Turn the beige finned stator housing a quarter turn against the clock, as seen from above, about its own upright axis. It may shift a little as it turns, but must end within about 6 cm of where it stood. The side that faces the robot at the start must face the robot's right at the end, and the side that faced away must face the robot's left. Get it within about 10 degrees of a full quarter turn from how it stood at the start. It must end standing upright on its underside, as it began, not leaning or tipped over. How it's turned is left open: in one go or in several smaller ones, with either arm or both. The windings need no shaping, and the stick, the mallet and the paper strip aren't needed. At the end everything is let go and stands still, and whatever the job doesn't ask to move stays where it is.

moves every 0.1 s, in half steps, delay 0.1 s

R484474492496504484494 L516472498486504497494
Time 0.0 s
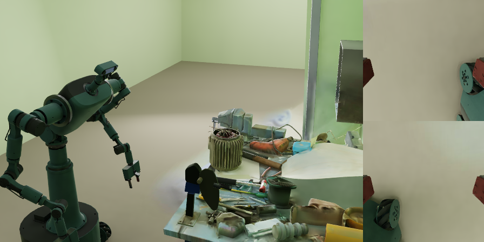C520 R360831628513599497457503410086e288720649 L420829821515599495458502409086e358712854

R469446478489508468494 L535444486468510496494
R460436477491510467493e399428502 L536436487465512495493
R460434477493510466494e410424496 L535436486467510494494
R462428477494508466493 L534434484466510497493
R465422478498508464495 L536430483464512497495
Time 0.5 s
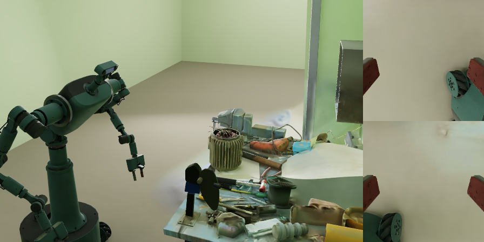C520 R352817624539591488451510413075e269706651 L429815819517593469450481415075e369703876

R470412475503508464493 L537424480467510498493
R474404478508508466494 L536420477467510498494
R483398481516506470493 L538416471468510500494
R491392484524502473495 L540412471470510501495
R505396491529496482494 L538410465475508502493
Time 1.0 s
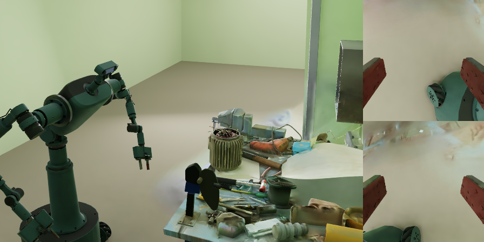C520 R345789618567574493451537421063e253681641 L442791813514577438441456432063e403681898

R516402498532494489495 L532412461478506505494
R525410503533492495493 L527416456483506507493
R529418507535488501494 L525418455490506508495
R537420511534486503493 L518428456495502509494
R540424514533486506494 L508440458499502507495
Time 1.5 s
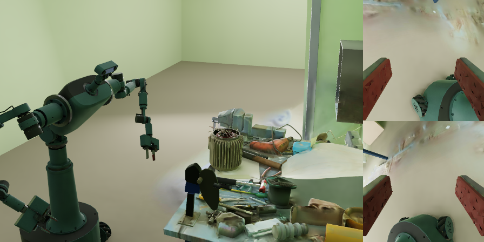C520 R350768618569570518456561434052e254660609 L451770802509569428441446440052e427665899

R544426518532486510493 L512444460502502506493
R548426521531484513495 L508450462503502507494
R556426526529484514493 L512444456506500508493
R561426531528484516494 L512440450508500510495
R561428531524484516494 L518430439510500509494
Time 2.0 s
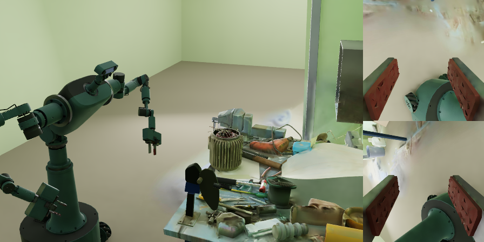C520 R363748623557567547454573450041e280640576 L455755792504573432444445438041e434659897

R558432535519486516495 L517426432514500507495
R556438536514488514493 L518422428517502504493
R550444533512488513494 L517426426519504503494
R559438538508488514493 L515426425519504505493
R567432542506488515495 L513428426519506505495
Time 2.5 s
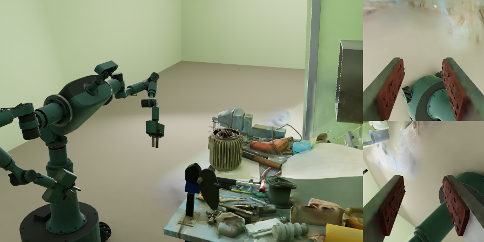C520 R381729632540567563444572459028e308626566 L461734772499584446448454428028e457650880

R570428545502488514500 L515428425519506503500
R574428548497490514500 L513428426518506501500
R573430550492492512500 L513428426520506501500
R571432551490494513500 L513430426520506501500
R571432551486494512500 L511432426518506501500
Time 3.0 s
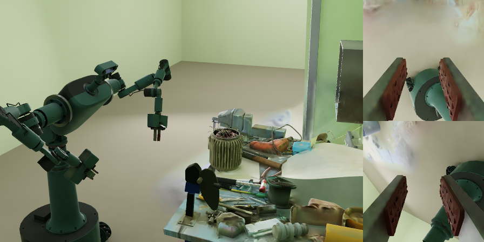C520 R399712643528572563437564455027e332611569 L465716754495592461446465424027e474625850

R570434554483496511500 L512432428515506500500
R568434554480496510500 L510432429514508498500
R566436555476498510500 L512434428514510498500
R566438555471500510500 L514436429513510499500
R566438555471500508500 L512434430510510498500
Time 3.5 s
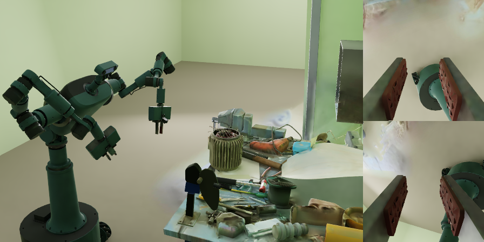C520 R420694656519585549430547446027e355585596 L470697734494597476439477424027e472609822

R567438557467500505500e535440663 L514434429509510496500
R565440558464500506500 L516434429508510494500
R562442557463502504500 L517434430507512495500
R560442556462502503500 L517434430507514495500
R556446553463502504500 L516436433504514494500
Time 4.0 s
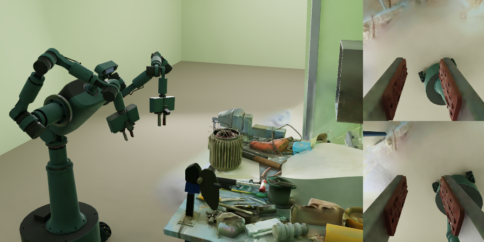C520 R439676671516597519426525438027e364573638 L475677715497599484430486430027e466605799

R554450553462504503500 L517436437502512495500
R527476530478500500500 L509468464501506497500
R504498509 L498498490
R496502500
R496504502
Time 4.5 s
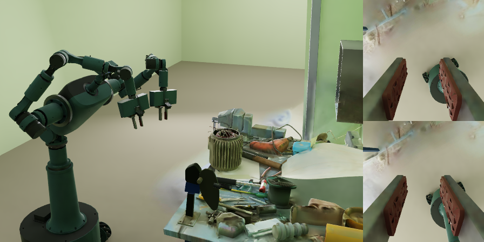C520 R448667679516599500425512435027e368577661 L477667705498599485425489435027e460605785

R496504502
R496504500
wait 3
B505502500
B510503500
B514504500
B517505500
B518506500
B518506501
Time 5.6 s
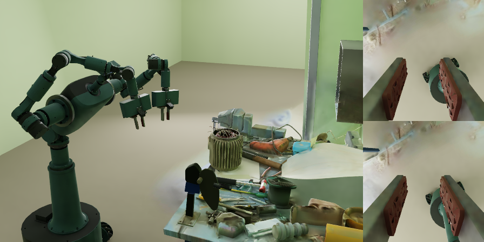C520 R452668679515599500425512435027e372577660 L481667705498599486425489435027e464605785

B518506500
B518506500
B518506500
B518506500
B518506500
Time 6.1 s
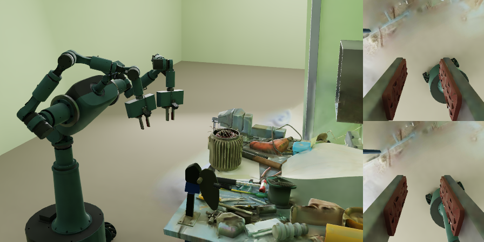C520 R457668678515599500425512435027e377577660 L487667705498599486425489435027e469605784

B518505500
B518505500
B517505500
B517506500
B517506500
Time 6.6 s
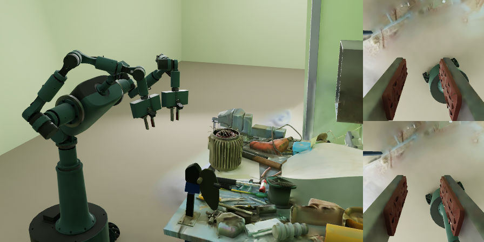C520 R463668678515599500425512435027e384577659 L493667704498599486425489435027e476605784

B518506500
B518506500
B518506500
B518506500
B518506500
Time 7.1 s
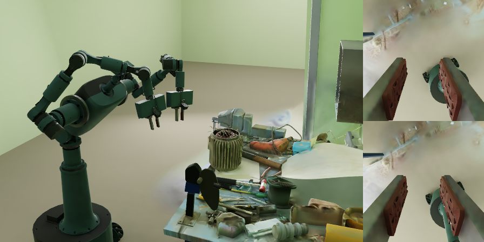C520 R469668677515599500425512435027e390577659 L499667703498599486425489435027e482605783

B518506500
B518505500
B518505500
B518505500
B518506500
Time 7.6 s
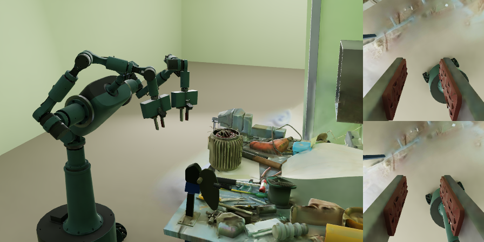C520 R476668676515599500425512435027e396577658 L505667703498599486425489435027e488605782

B518506500
B518506500
B518506500
B517506500
B517506500
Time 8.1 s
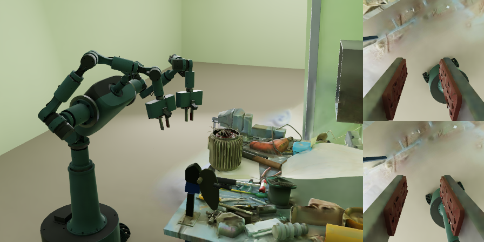C520 R482668676515599500425512435027e402577657 L512667702498599486425489435027e494605782

B517506500
B518506500
B518506500
B518505500
B518505500
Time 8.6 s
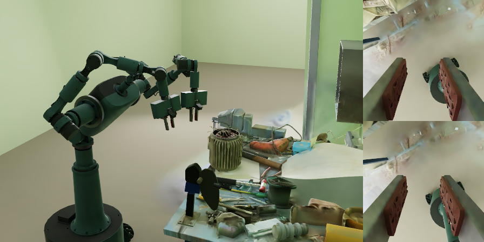C520 R489668675515599500425512435027e409577657 L518667702498599486425489435027e501605781

B518505500
B518506500
B518506500
B518506500
B518506500
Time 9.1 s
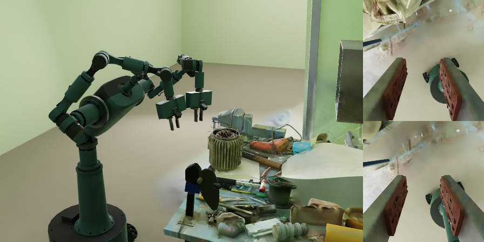C520 R494668675515599500425512435027e414577656 L524667701498599486425489435027e506605781

B518506500
B517506500
B517506500
B517506501
B518505500
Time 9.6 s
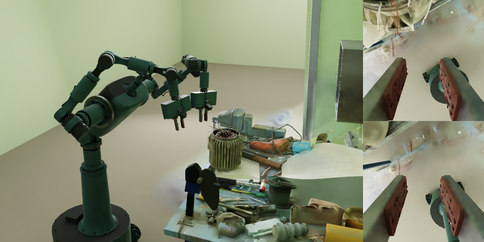C520 R500668674515599500425512435027e421577656 L530667700498599486425489435027e513605780

B518505500
B518505500
B518506500
B518506500
B518506500
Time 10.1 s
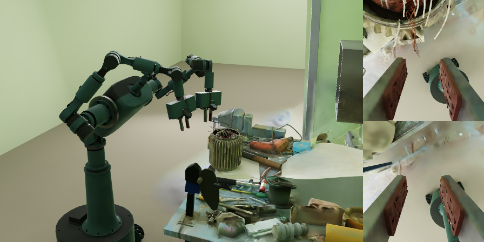C520 R507668673515599500425512435027e427577655 L537667700498599486425489435027e519605779

B518506500
B518506500
B518506500
B518506500
B518506500
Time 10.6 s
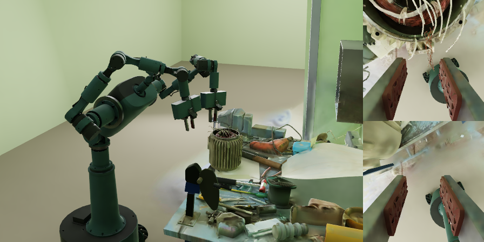C520 R513668673515599500425512435027e434577654 L543667699498599486425489435027e526605779

B517506500
B517505500
B517505500
B518505500
B518506500
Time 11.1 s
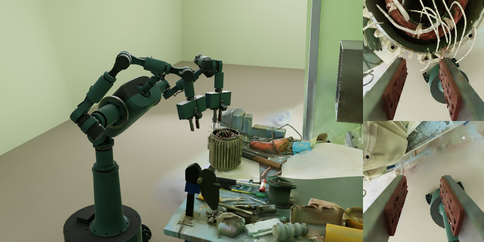C520 R519668672515599500425512435027e439577654 L548667699498599486425489435027e531605778

B518506500
B518506500
B518506500
B518506500
B518506500
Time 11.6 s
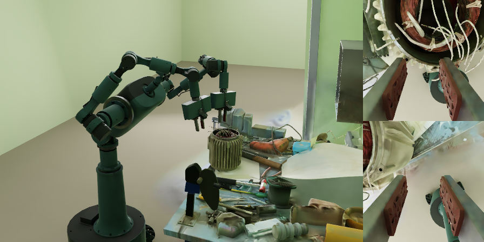C520 R525668672515599500425512435027e445577653 L555667698498599486425489435027e537605778

B518506500
B518506500
B518505500
B518505500
B517505500
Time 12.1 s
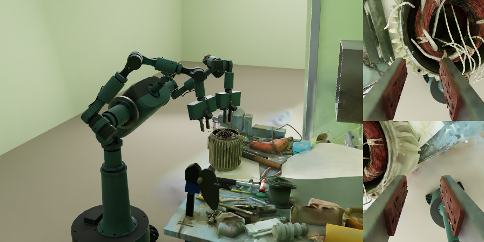C520 R531668671515599500425512435027e451577653 L561667697498599486425489435027e543605777

B517506500
B517506500
B518506500
B518506500
B518506500
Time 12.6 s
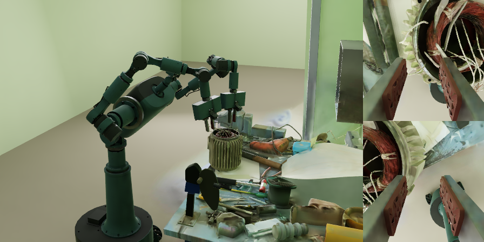C520 R537668671515599500425512435027e457577652 L567667697498599486425489435027e549605777

B518506500
B518506500
B518506500
B513504500
B508503500
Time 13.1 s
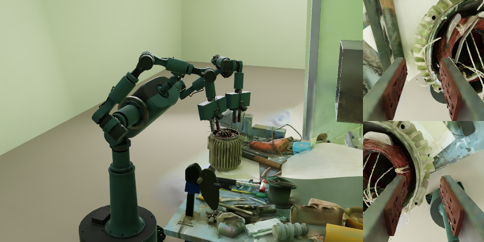C520 R543668670515599500425512435027e463577652 L573667696498599486425489435027e555605776

hold
hold
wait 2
R499510503498502501500 L497510497503500503500
R497518503497502499500 L494520496507502506500
R497520503497500497500 L490522496507502506500
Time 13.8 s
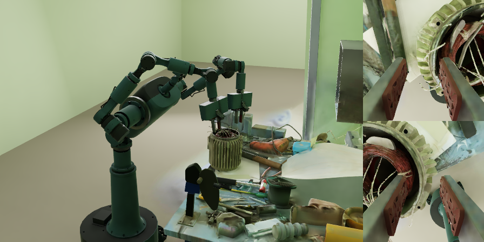C520 R544669670515599499424511436027e465577652 L574668696497599487425489435027e557606775

R497518503 L490520496507500506500
R495516504497500499500 L492518497507502506500
R497514503 L494516496506502504500
R497514503497502499500 L495514498505500502500
R497512503 L495514498504502505500
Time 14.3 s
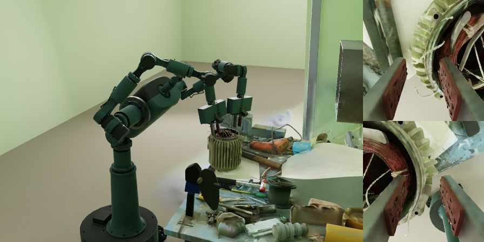C520 R544673671517599497424511435027e465577654 L573673695493599493425490435027e556611769

R499508503 L495510498
R500508500 L497510499
R500510500 L500510500
R500510500 L500510500
R500508500 L500508500
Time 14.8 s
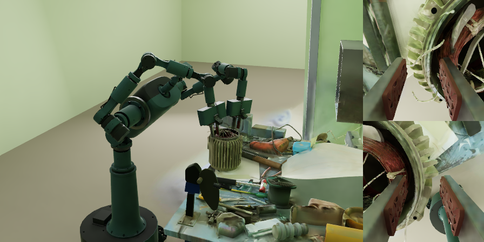C520 R543676671517598496424511436027e465578656 L571675695490599495424489436027e556613767

R500508500 L500506500
R500508500 L500506500
R500506500 L500508500
R500506500 L500506500
R500506500 L500504500
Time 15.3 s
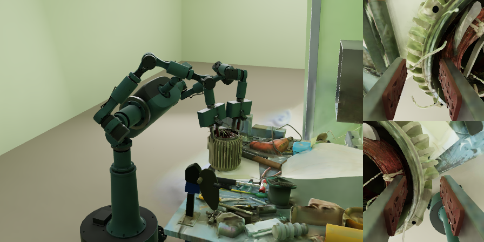C520 R543677671517598496424511436027e465578656 L571677695490599495424489436027e556613767

R500504500 L500506500
R500504500 L500506500
R500506500 L500506500
R500506500 L500504500
R500504500 L500504500
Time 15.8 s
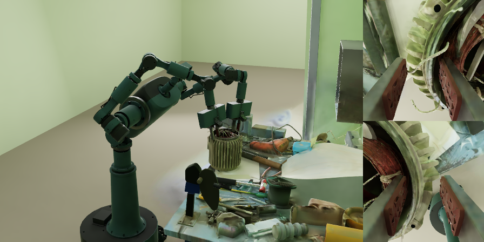C520 R544679671517598496424511436027e466578656 L571678695490599495424489436027e557614768

R500504500 L499506498
R500506500 L500506500
R498506501 L500506500
R498504501
hold
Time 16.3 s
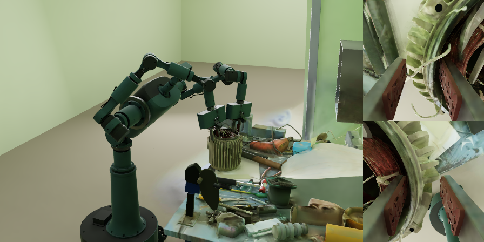C520 R543680671517598496424511436027e466579656 L571680695490599495424489436027e557614768

hold
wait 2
R500500500499500498473 L500500500500500500473
R500500500499500498473 L500500500500500500473
R499500498500500500484 L503502501502500499485
R499502498500500500484 L503502501502498499485
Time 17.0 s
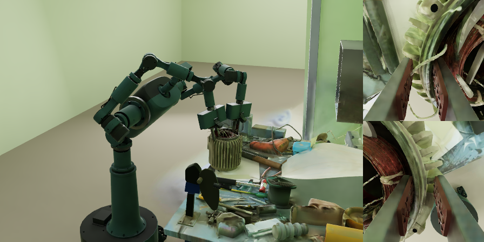C520 R544680672519598496425512435016e466578656 L571680694490599494424489436016e557614768

R499502498498500501484 L502502499500498500485
R502500495499492503490 L497502503500490500490
R505500491501486502490 L495500509500482500490
R510502487500476500490 L490500513500472500490
R515502483500466500490 L485500517502464499490
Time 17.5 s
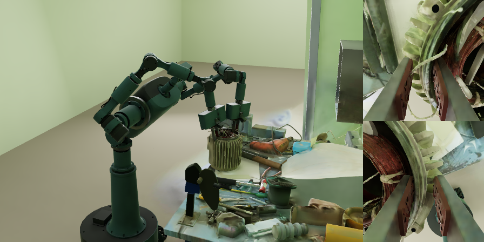C520 R545680671518598498430511429016e467579654 L570680695491599493430489430016e557612770

R517502482500464500490 L485500517502464499490
R519502483500466500490 L483500516500464500490
R520502485500466500490 L483502516500464500490
R523504486498466501490 L482502514501464502490
R521504487498466501490 L479500513501464502490
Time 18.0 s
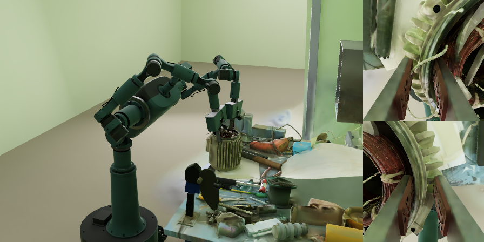C520 R550680668518598504460511409016e473580643 L565679699495599490460488409016e557604777

R520504490500464500490 L479502511500464500490
R522504491500466500490 L478502509500466500490
R525504492500466500490 L478502509501466502490
R524504495498464501490 L477502507503464501490
R522504495498466501490 L476502504502464499490
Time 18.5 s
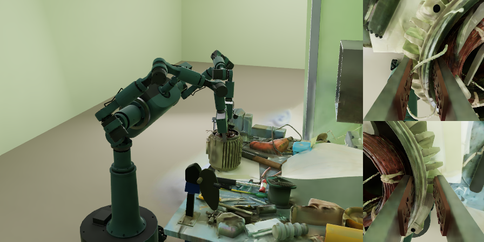C520 R555680666516598509490511401015e478583635 L560679700497599488489488401016e555599780

R523504497500466500490 L476502504500466500490
R525504498500466500490 L477500501501466502490
R524504501500466500490 L476502499501464502490
R524504501500466500490 L478502498500464500490
R523506503498466501490 L477502497500464500490
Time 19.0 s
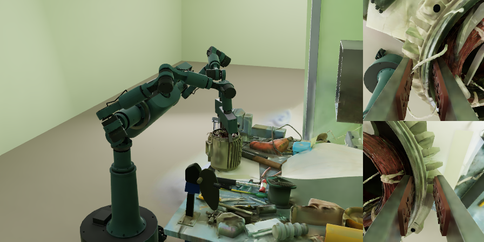C520 R561679666512598514523511403015e485590631 L554679700501599488523488403016e549593780

R524506505498466501490 L476502495501466502490
R523504508500464500490 L478502494501466502490e489498489
R523504508500464500490 L478502494502464499490e491502489
R522506511500466500490 L477504492503466501490
R521506513500466500490 L478504489501466502490
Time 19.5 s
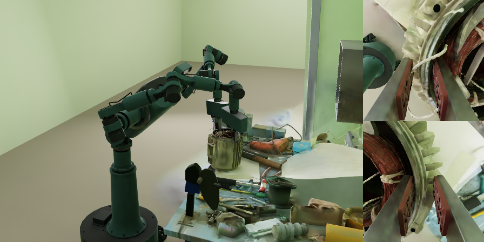C520 R566679668507598517552510415015e492598631 L549679698505599489553488416015e544590777

R500500500500500500490 L500500500500500500490 B500500500
R500500500500500500490 L500500500500500500490
R495508489 L494502496501486502486
R493502494 L498502501500494500486
R498500501 L499502503500498500486
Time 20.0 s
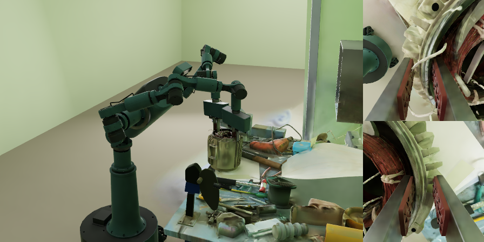C520 R568680669506598517561510422015e494600632 L547679697506599489561488422014e541590775

R500502500
L499504498
L501502497
hold
hold
